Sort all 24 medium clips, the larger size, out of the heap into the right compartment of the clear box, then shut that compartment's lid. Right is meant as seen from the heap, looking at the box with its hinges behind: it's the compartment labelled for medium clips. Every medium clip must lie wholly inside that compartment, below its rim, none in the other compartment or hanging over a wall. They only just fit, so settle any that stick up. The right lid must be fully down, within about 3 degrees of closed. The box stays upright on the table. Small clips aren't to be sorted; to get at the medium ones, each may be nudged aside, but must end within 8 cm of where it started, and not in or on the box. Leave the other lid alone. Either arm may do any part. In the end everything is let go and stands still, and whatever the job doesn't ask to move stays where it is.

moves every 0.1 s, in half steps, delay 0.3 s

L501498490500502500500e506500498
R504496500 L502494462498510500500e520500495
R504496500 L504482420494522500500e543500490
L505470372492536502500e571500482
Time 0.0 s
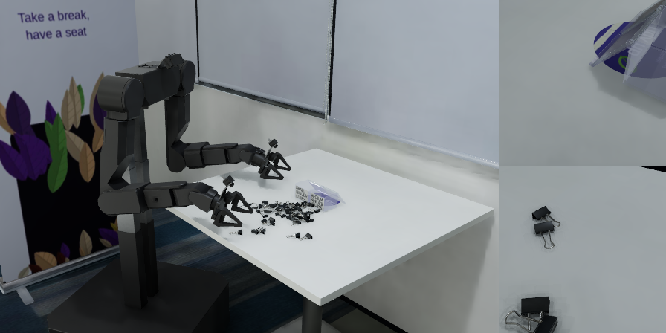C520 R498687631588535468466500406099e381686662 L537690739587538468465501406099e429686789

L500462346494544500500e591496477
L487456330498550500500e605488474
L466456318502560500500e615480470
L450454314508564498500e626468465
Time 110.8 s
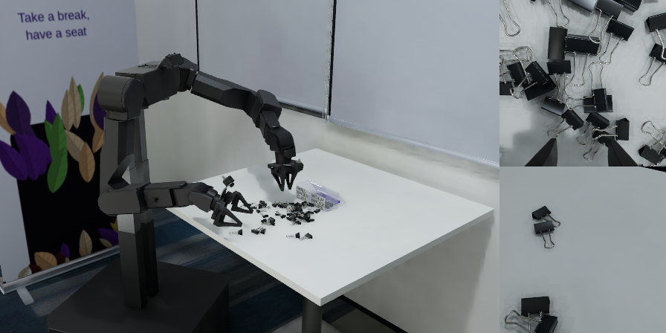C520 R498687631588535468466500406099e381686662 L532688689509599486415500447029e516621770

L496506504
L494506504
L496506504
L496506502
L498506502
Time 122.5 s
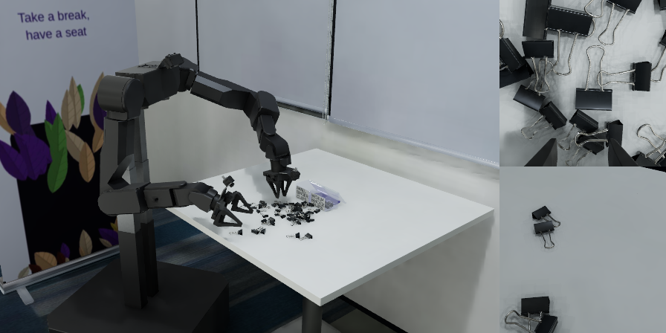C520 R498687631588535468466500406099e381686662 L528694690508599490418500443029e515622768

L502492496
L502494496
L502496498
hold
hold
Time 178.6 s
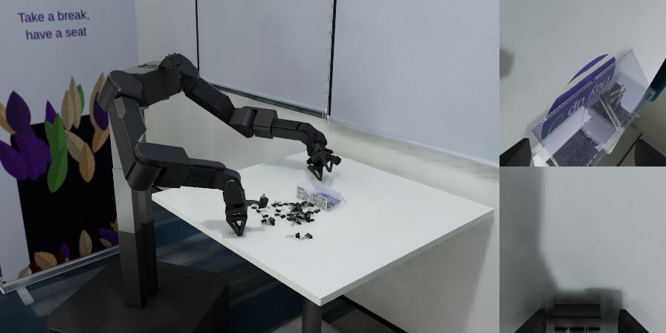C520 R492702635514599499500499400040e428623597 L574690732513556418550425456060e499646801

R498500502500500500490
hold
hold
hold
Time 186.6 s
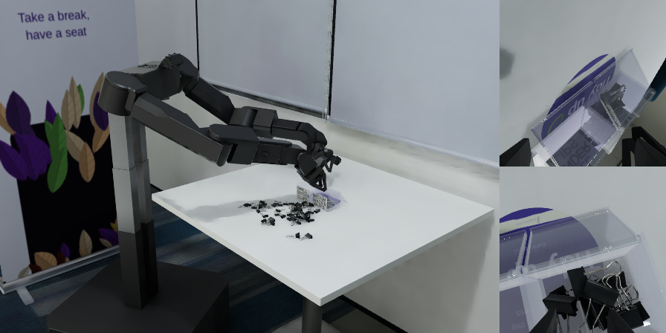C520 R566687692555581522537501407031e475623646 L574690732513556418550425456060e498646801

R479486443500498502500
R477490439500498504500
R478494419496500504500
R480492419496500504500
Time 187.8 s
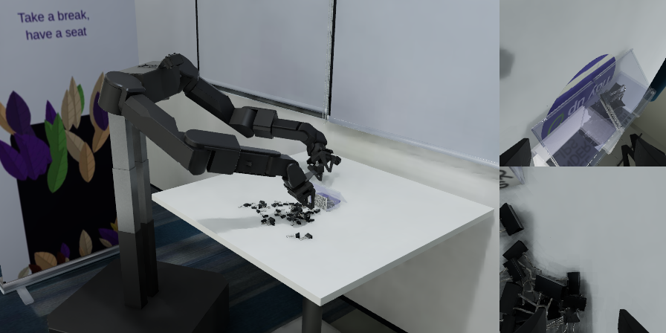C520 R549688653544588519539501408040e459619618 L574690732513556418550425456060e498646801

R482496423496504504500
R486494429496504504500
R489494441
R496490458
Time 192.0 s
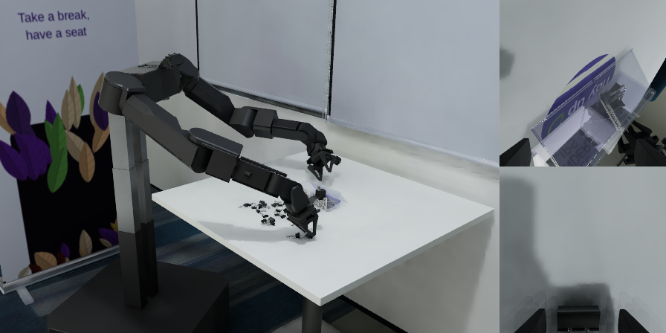C520 R548700629539591514548493413040e463618622 L574690732513556418550425456060e499646801

R502512500
R500508500
R500504498
R498502496498502500479
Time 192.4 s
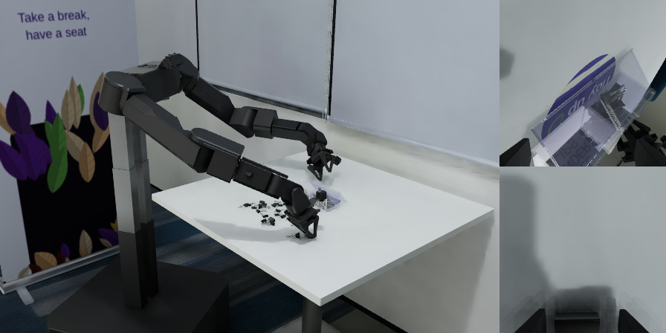C520 R549701629539591514548493412040e464619624 L574690732513556418550425456060e499646801

R498500496498502500479
R498500502500500502490
hold
R498500496
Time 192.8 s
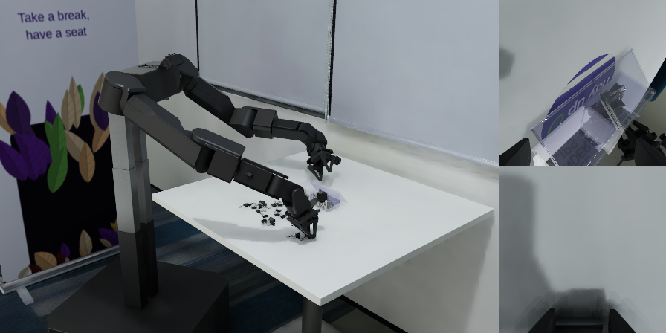C520 R550702629539591513547492412024e465619625 L574690732513556418550425456060e499646801

R500500496
R498500498500500500506
R496490498
R492480496
R483450491
R481422487
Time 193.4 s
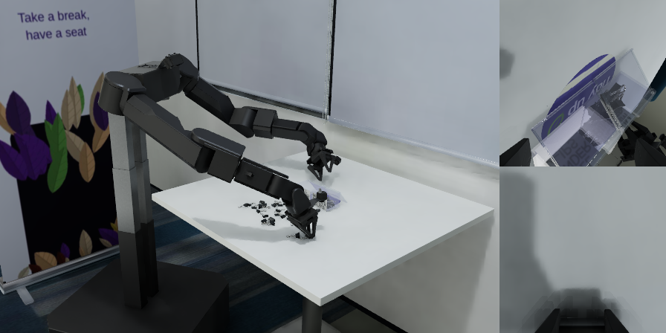C520 R549702630538592513548492412024e463619623 L574690732513556418550425456060e499646801

R496400496504496494500
R514386507504496492500
R519422515502498492500
R513464515502496494500
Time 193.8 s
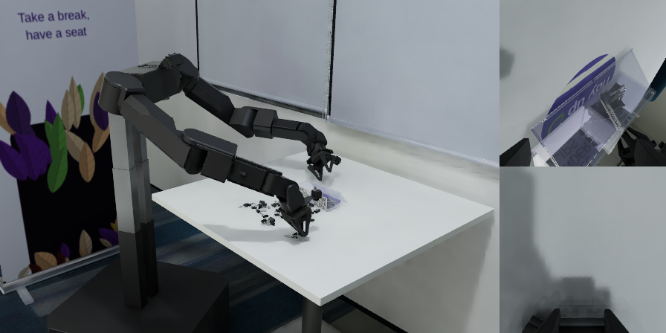C520 R543697626535593512547494412024e459617617 L574690732513556418550425456060e499646801

R504488506
R502494500
R502494500
R502494500
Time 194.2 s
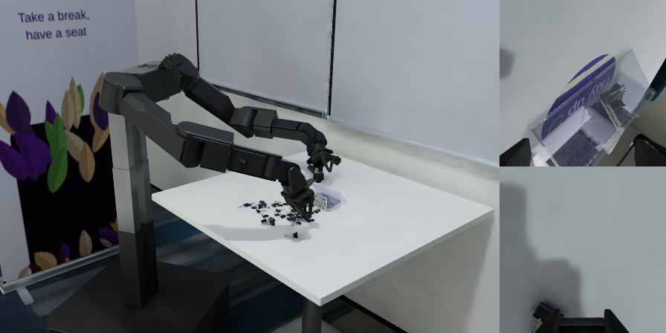C520 R545684628538592513548492413024e456611613 L574690732513556418550425456060e499646801

R502494498
R502494500
R502494498
R502496500
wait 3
R508498530500492492500
R515496559499484484500
R512496567497482484500
R510502572497486488500
R510506580497486490500
R511506590498484492500
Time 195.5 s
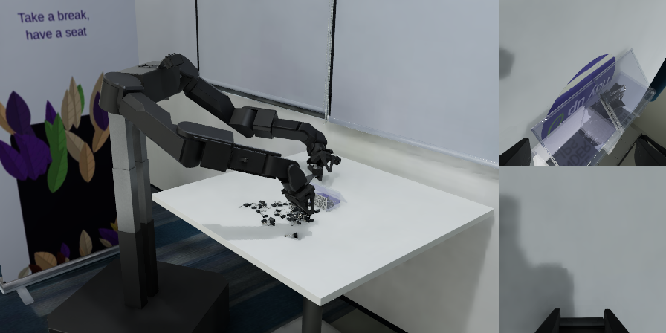C520 R549682635546588515552487416024e457611613 L574690732513556418550425456060e499646801

R513504597500484492500
R515504593497486490500
R513508587497486490500
R511508590497486490500
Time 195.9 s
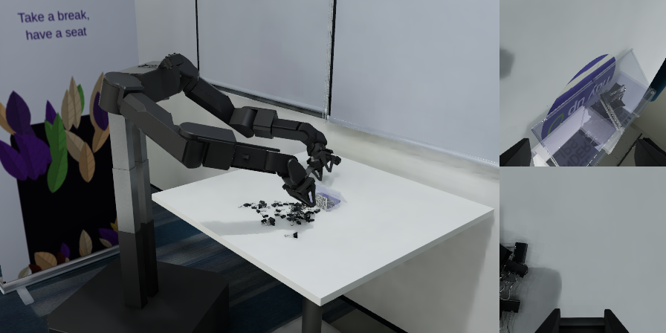C520 R551681646551584517556482419024e458612615 L574690732513556418550425456060e499646801

R511508588495486490500
R509508590495486490500
R511508588495488490500
R509508586498486492500
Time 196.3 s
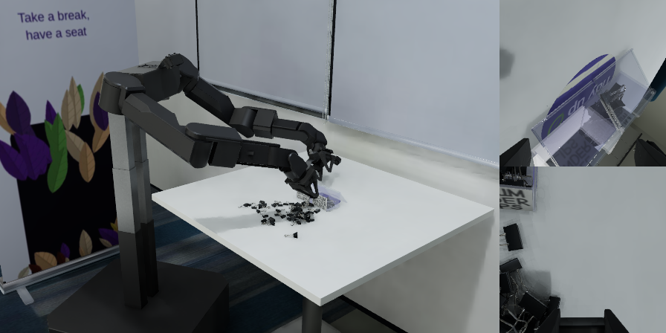C520 R556679662558579519560474424024e463614621 L574690732513556418550425456060e499646801

R506508574498488494500
R505508556496492494500
R500512532496496498500
R502518530498496500500
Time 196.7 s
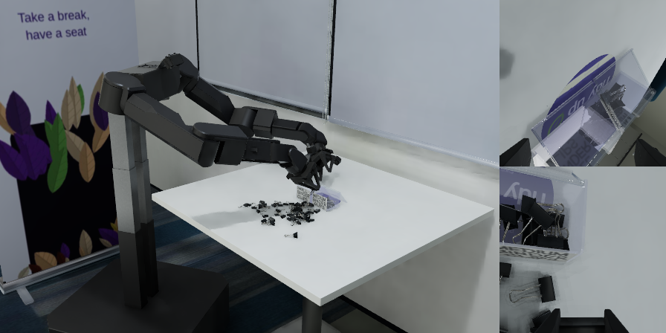C520 R559678676562575522563469429024e467615626 L574690732513556418550425456060e499646801

R506520530498496498500
R508520530
R507520522498496500500
R507518516
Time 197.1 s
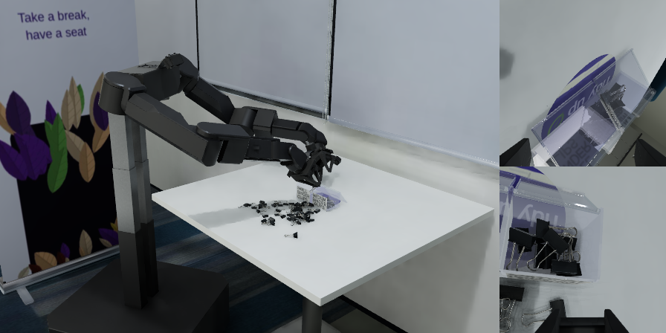C520 R560678681564573523563466430024e469616630 L574690732513556418550425456060e499646801

R507518510496500498500
R505518516
R503520520
R503518516496498500500
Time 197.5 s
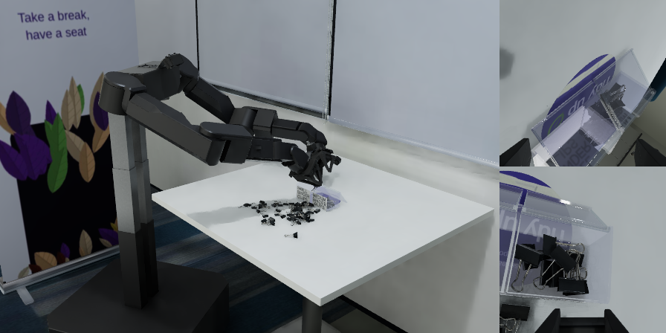C520 R562679684565572523564465431024e471617633 L574690732513556418550425456060e499646801

R502514508
R500512502
R500512502
R498512504
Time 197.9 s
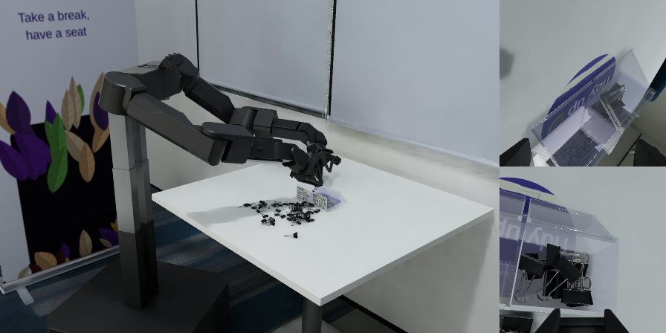C520 R563680687565572523564464432024e471617635 L574690732513556418550425456060e499646801

R498512504
R498508506
R498506504
hold
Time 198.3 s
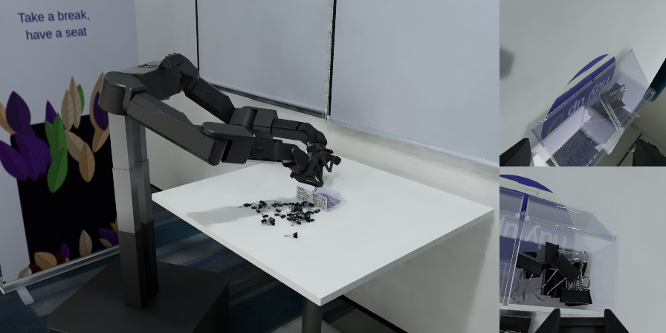C520 R563681686565573523564464432024e472617635 L574690732513556418550425456060e499646801

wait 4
R506500506512506503500
R511500511524514507500
R515502515530518508500
R517498519530518508500
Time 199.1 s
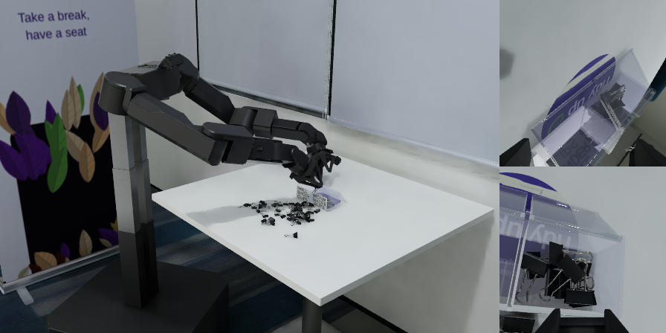C520 R563682687565573523564465431024e472619636 L574690732513556418550425456060e499646801

R521496517529518508500
R523496517529518508500
R523498517529518508500
R521498515529518508500
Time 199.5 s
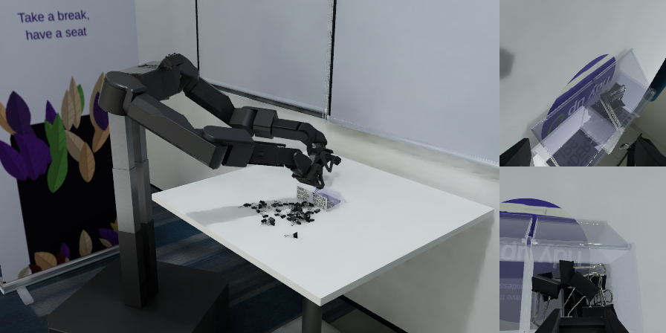C520 R565683691563572530556485419024e472622639 L574690732513556418550425456060e499646801

R517498511531518510500
R517498509531518510500
R512498501516510507500
R504498502506504502500
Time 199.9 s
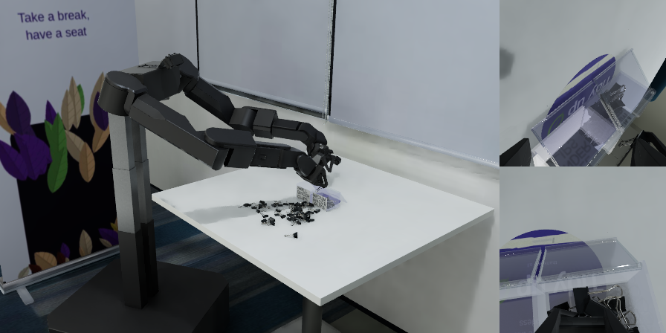C520 R569683694562569537546506411024e473625643 L574690732513556418550425456060e499646801

R504494500
R502494502
R500494502
R500492502
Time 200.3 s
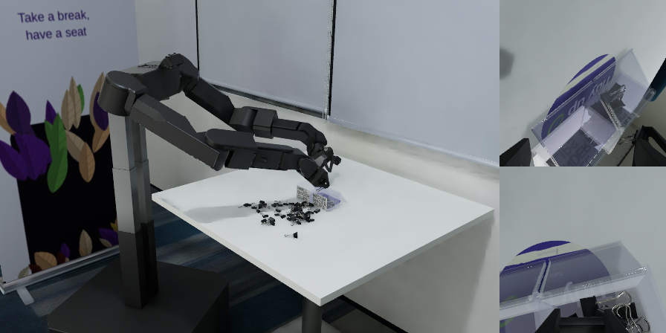C520 R570684695562568538542513410024e473627645 L574690732513556418550425456060e499646801

R504506504
R506520506
R506530502
R502530498
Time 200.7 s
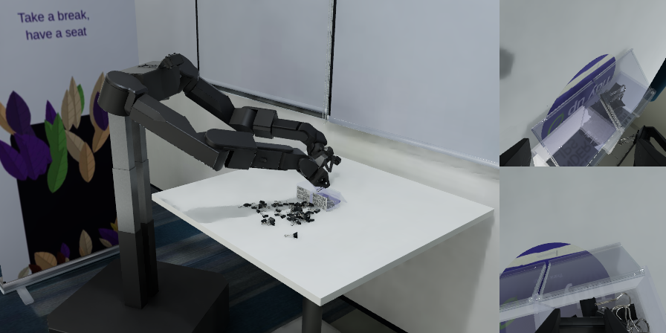C520 R570684695562568539542513410024e473627646 L574690732513556418550425456060e499646801

R504522496
R504516496
R502510498498500502514
R498506500498498502505
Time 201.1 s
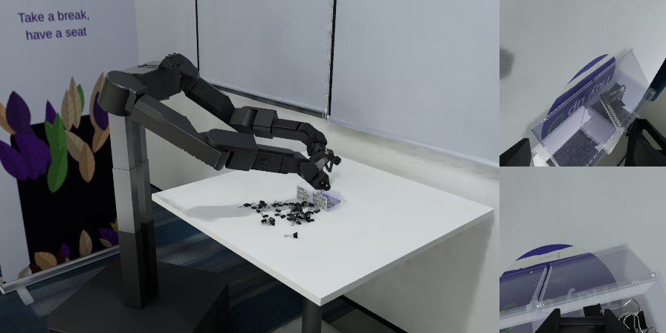C520 R572688696563567540542515410024e474628649 L574690732513556418550425456060e499646801

R500504498
R500504496
R498496492
R496488492
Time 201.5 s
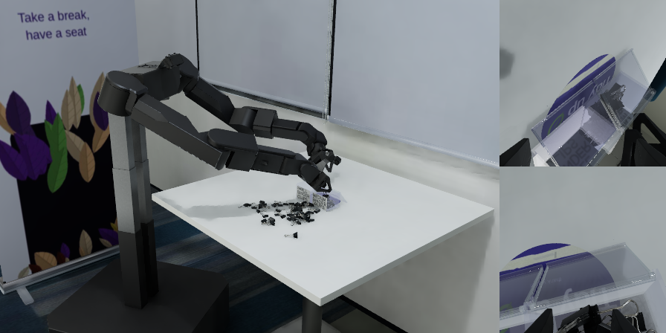C520 R572688696562567540542515410029e475628650 L574690732513556418550425456060e499646801

R492474492
R487468479
R474462461498502500500
R461460452498502504500
